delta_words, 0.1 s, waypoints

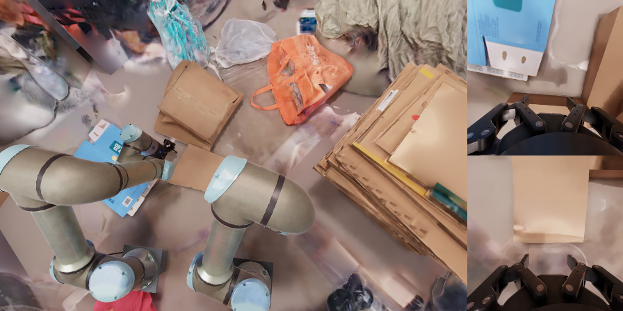R -14 1210 141, -12 99 5, 35 0 94, 87. L -380 1192 274, 25 96 -12, 43 0 90, 85. Camera 1255, -6 97 24, 100 6 0

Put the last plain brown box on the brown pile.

R left 2 down 7 away 1 tipaway 0 open 1 L right 2 down 9 near 1 tipaway 0 open 1
